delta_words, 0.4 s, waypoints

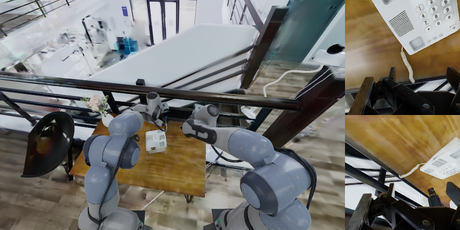R 85 865 620, -32 87 37, -76 0 -65, 88. L -117 967 713, 5 99 12, -94 1 35, 88. Camera 1126, -1 77 63, 100 2 0

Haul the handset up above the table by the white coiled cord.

L right 15 down 35 away 39 tipaway 5 tipright 2 close 15
